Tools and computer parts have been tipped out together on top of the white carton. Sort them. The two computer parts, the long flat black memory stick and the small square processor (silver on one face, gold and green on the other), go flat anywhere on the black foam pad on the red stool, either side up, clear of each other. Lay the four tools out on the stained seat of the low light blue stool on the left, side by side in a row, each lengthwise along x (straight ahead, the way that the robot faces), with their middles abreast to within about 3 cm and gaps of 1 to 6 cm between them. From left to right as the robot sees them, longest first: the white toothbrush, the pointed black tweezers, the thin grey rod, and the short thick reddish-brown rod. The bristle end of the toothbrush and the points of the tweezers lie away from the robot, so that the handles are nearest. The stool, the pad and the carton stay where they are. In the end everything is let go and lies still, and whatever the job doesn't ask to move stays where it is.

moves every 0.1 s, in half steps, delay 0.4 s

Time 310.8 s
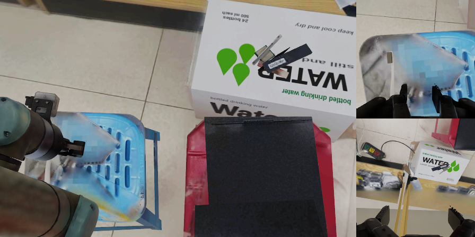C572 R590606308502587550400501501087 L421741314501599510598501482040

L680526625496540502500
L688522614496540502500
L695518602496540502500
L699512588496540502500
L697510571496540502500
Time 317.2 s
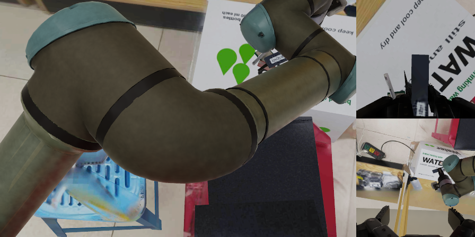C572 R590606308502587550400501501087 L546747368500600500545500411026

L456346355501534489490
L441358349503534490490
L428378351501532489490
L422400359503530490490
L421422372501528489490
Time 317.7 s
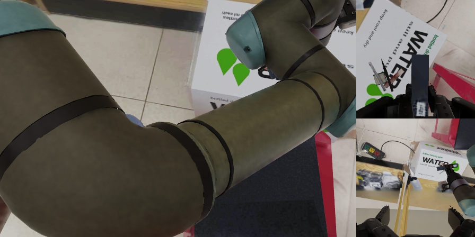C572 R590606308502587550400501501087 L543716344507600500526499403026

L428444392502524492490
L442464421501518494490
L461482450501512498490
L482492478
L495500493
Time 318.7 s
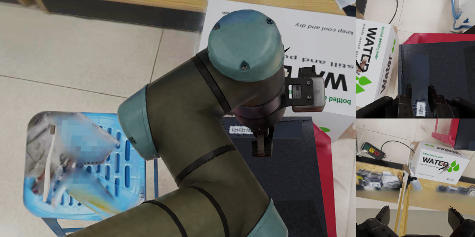C572 R590606308502587550400501501087 L520688304517599499495500400026

L500526500
L500536500
L498536499
L498536499
L498536499
L500536500
L500536500
L500528500
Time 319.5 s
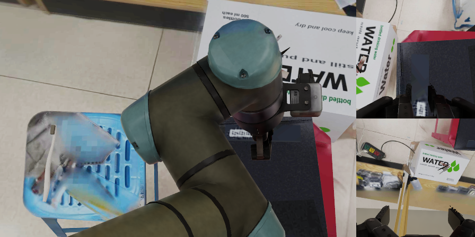C572 R590606308502587550400501501087 L520692304517599499495500400026

L498520499
L498516499
L498512499
L500508500
L500504500500500500514
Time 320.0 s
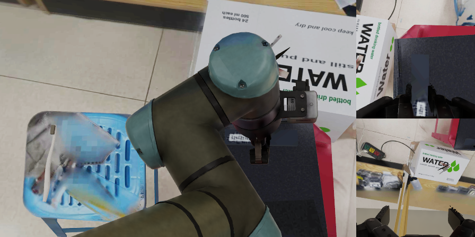C572 R590606308502587550400501501087 L520700304517599499495500400026

L500504500500500500513
L500504500500500500513
L498504499500500500507
L498492499
L498478499
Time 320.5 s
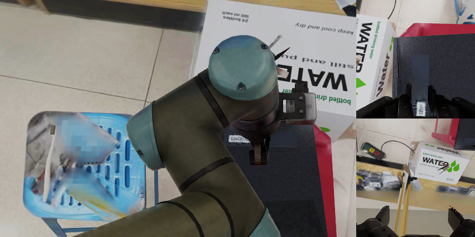C572 R590606308502587550400501501087 L520701304517599499495500400029

L500466500
L502464501
L502468501
L502468501500500500482
L502466501500500500482
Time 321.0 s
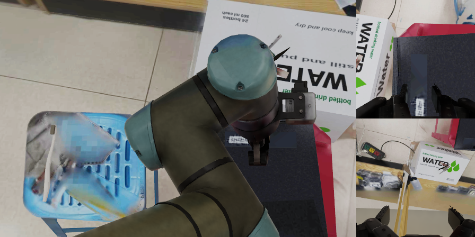C572 R590606308502587550400501501087 L520699304517599499495500400039

L502464501500500500483
L502464501
L502470501
L502480501
L500492500
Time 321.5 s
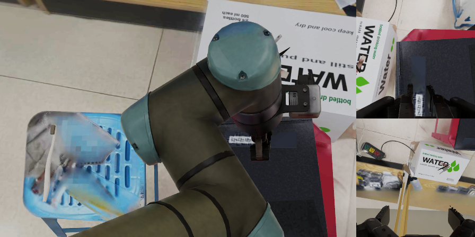C572 R590606308502587550400501501087 L520692304517599499495500400022

hold
hold
hold
hold
L505502507500496500500
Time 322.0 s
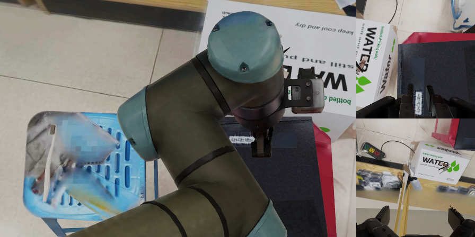C572 R590606308502587550400501501087 L520688304517599499495500400021

L519510527499490502500
L538526558498482503500
L552546590496474507500
L562568614497466510500
L566590634497460510500
L562612646497456510500
L553634654496454511500
L537650653496454511500
L522662646496454511500
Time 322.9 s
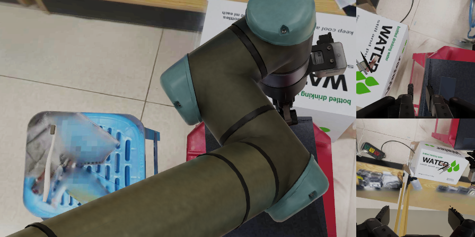C572 R590606308502587550400501501087 L531696321513599500513498401021

L505664632497456510500
L495658614497460510500
L486640593498468508500
L485610567498476508500
L486572540500484504500
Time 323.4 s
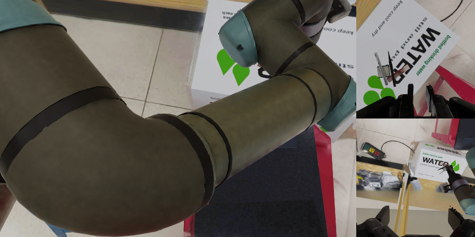C572 R590606308502587550400501501087 L541727354505600501547498412021

L490534517499492502500
L494512506
L497504501
L497504501
L497504501
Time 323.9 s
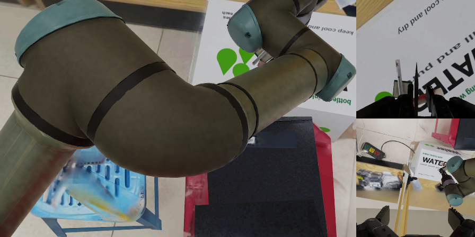C572 R590606308502587550400501501087 L539751371500600500564500423021

L497504501
L497504501
L497504501
L497504501
L497504501
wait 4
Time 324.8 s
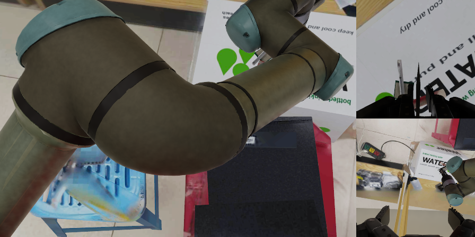C572 R590606308502587550400501501087 L539752371500600500564500423021

L500512500
L500522500
L500530500
L500526500500502500500
L500522500
L500518500
L500516500
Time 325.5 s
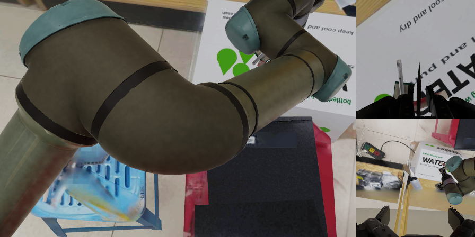C572 R590606308502587550400501501087 L538755371500600500564500423021

L500512500
L500508500
hold
hold
hold
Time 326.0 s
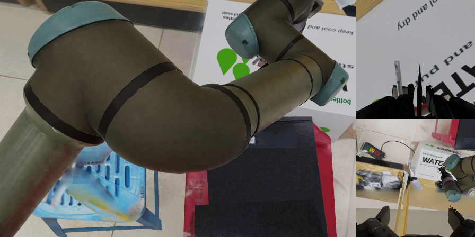C572 R590606308502587550400501501087 L538760371500600500564500423021

hold
L500500500500500500478
L500500500500500500478
L500500500500500500480
L500500500500500500493
L500488500500500500493
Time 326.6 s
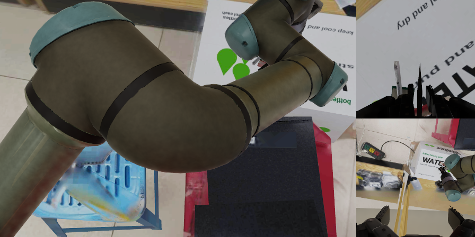C572 R590606308502587550400501501087 L538760371500600500564500423021

L500476500500500500493
L500464500
L502460501
L500460500
L500474500
L500486500
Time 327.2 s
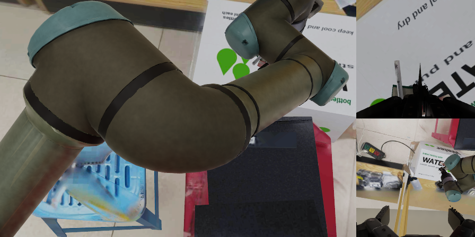C572 R590606308502587550400501501087 L538758371500600499564500423007

L502496501
L500496500
L500496500
hold
L502496501
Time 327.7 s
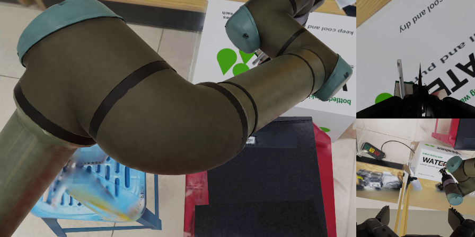C572 R590606308502587550400501501087 L538753371500600500564500423007

L502496501
L502496501
L502496501
L502496501
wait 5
L493500501
L477500501502496501493
L449502501503490499493
L419502500503484499493
L392502496504480498493
L371500488505476499493
L349500478506472497493
L333496469506468497493
L319492454506466497493
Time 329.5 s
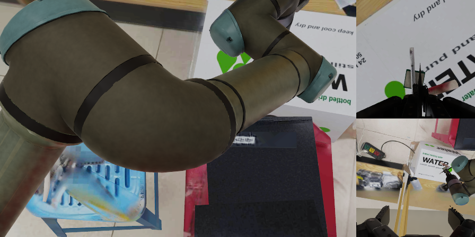C572 R590606308502587550400501501087 L529753371501600501568500427007

L311486440508466498493
L306482424508464498493
L305478410509464496493
L309474396507462495493
L317470384507464495493
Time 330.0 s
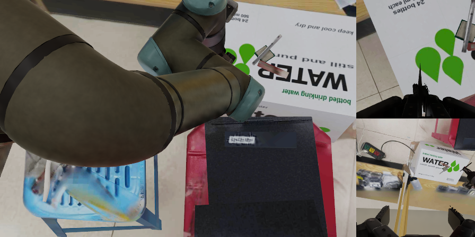C572 R590606308502587550400501501087 L498752366502600506582501442007

L329466380506466497493
L343464376508468498493
L360462379506470497493
L378464382506472497493
L399468394505476499493
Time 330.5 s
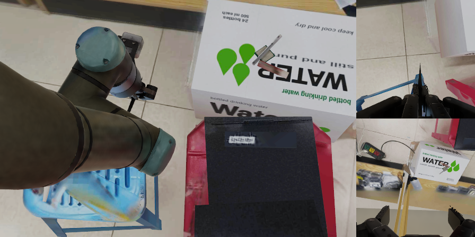C572 R590606308502587550400501501087 L451746342503599513595501470007

L420474411505480499493
L442478432503486499493
L464486459501492498493
L486494480
L496500495
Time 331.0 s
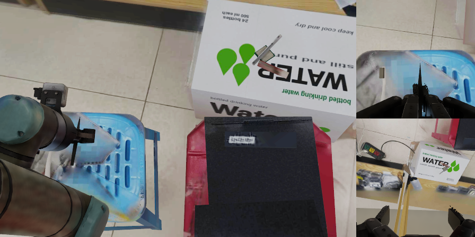C572 R590606308502587550400501501087 L424739318501598519599500490007

hold
hold
hold
hold
hold
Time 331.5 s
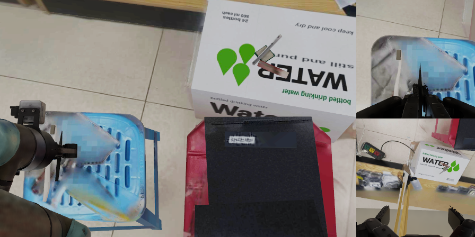C572 R590606308502587550400501501087 L417736310501598520600500496007

hold
L499514497
L499526497
L499534497
L500534500
L502528501
L502528501
L500528500
L500534500
L500534500
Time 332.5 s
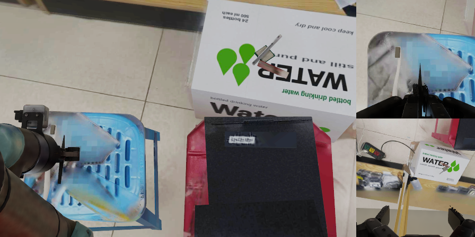C572 R590606308502587550400501501087 L416741309501598520600500496007

L500528500
L501522503
L501516503
L502510501
L500506500
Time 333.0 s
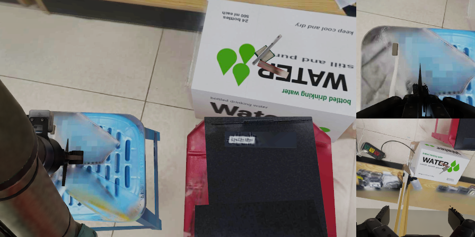C572 R590606308502587550400501501087 L416748309501598520600500496007

L500502500500500500514
L500502500500500500513
L500500500500500500513
hold
L500490500
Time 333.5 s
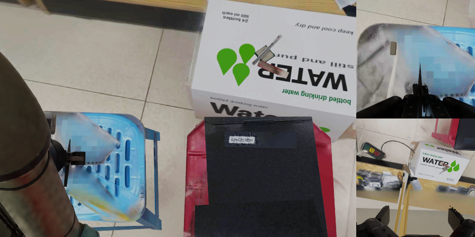C572 R590606308502587550400501501087 L417751309501598520600500496007

L500476500
L500466500
L500464500
L500470500
L501470503500500500509
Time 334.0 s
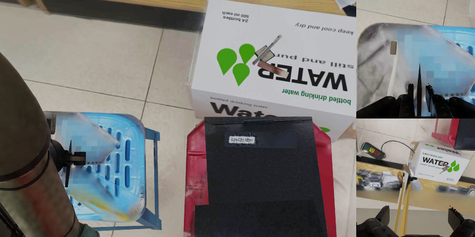C572 R590606308502587550400501501087 L417750309501598520600500496020

L500470500500500500509
L502466501500500500508
L500466500
L501466503
L500466500
